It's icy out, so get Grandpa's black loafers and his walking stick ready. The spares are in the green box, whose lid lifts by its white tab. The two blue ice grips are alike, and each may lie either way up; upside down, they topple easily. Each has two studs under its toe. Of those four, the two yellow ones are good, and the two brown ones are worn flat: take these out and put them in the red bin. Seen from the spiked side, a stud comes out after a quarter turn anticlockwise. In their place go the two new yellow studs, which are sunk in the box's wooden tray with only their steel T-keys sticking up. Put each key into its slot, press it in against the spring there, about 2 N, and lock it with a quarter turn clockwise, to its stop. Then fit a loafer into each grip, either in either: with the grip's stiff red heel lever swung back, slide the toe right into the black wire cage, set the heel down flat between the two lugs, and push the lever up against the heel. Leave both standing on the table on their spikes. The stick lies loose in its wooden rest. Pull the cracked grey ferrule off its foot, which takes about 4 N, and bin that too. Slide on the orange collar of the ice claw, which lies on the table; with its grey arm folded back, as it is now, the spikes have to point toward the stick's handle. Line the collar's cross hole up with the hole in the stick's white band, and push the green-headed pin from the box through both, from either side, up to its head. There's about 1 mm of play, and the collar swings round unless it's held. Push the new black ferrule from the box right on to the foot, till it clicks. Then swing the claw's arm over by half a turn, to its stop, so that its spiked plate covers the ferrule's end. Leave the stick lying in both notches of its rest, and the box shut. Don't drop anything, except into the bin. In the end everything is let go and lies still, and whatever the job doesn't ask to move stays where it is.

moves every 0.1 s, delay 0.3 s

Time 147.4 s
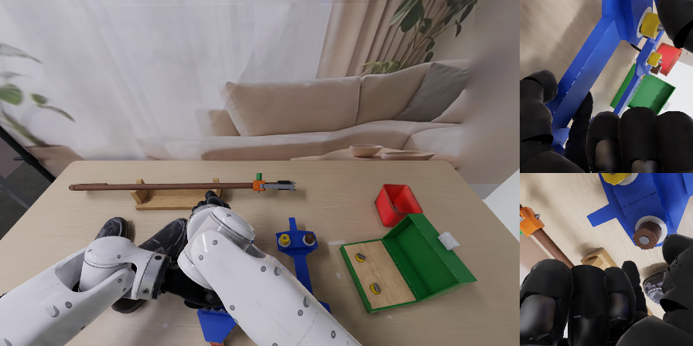C546 R475629321497600496528497404033e545596236 L482639293526595517596475491028e395580225

R501510500
R502508499
R501506498500501500490
R501505499500501500490
R501505499499500499492
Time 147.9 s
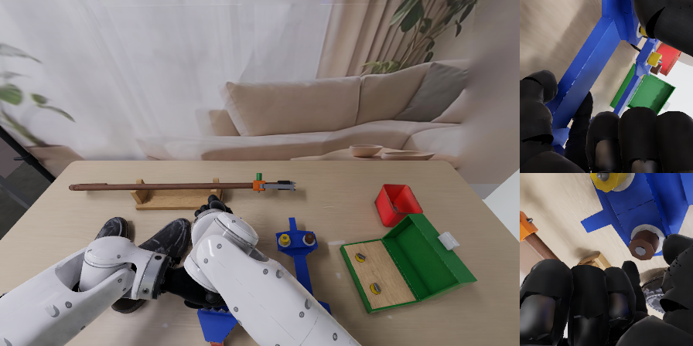C546 R476633321497600495528496404033e546597235 L482639293527595517596475491028e395580225

R501504499
R500503499500500500477
R500502499500500500479
R500501499500500500483
R500501499499500500483
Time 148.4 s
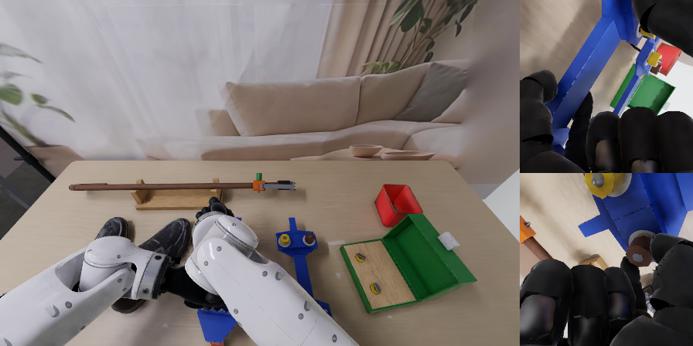C546 R476634321497600495528496404021e547597235 L482639293527595517596475491028e395580225

R500502499499500500483
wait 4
R500500499500492500490
R500500499501484501490
R502499501501481501490
R502499501501481501490
R502499501501482501490
R502499501501482500490
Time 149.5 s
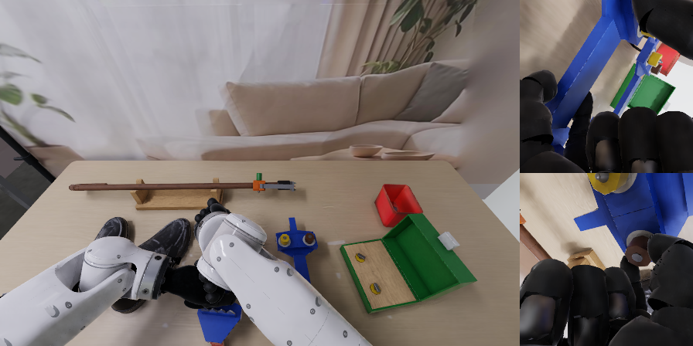C546 R475634320496600495545497411020e551597237 L482639293527595517596475491028e395580225

R502499501501481500490
R502500501501481501490
R502500501501482501490
R502500501501482500490
R502500501501481500490
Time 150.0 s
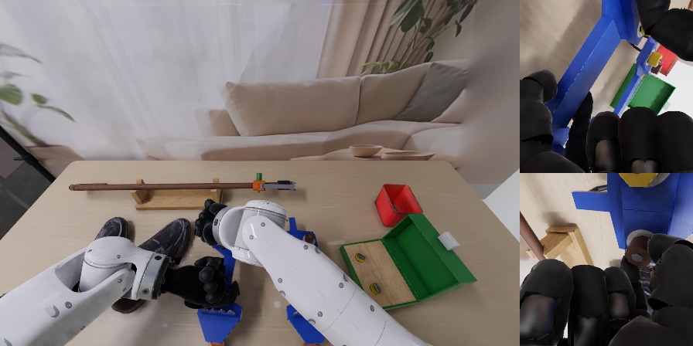C546 R476634320496600494573499431020e560594242 L482639293527595517596475491028e395580225

R501500502501481500490
R501500502501481500490e516478527
R502500501501481500490e516474529
R502500501502481500490
R502500501502481500490
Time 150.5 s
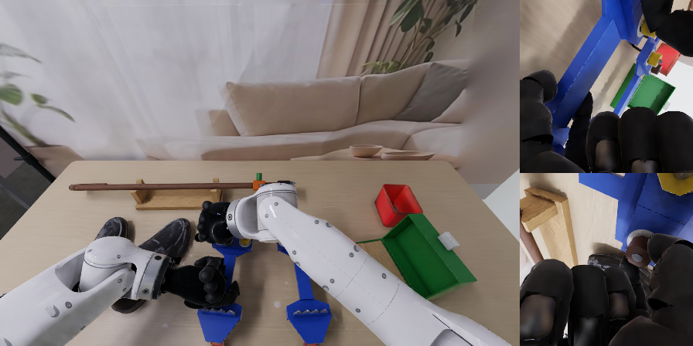C546 R476634320496600494590501456020e566588250 L482639293527595517596475491028e395580225

R502500502501481500490
R502500502501481500490e499466529
R502500502501482500490e495464529
R502500502502481500490
R502501502502481499490
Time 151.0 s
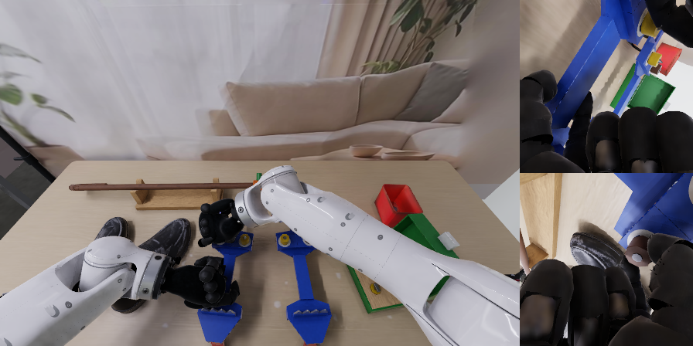C546 R476634319496600494600504492020e568575264 L482639293527595517596475491028e395580225

R502501502501481500490
R502501502501481500490
R502501502501481500490
R501501502501489499490
R501501502
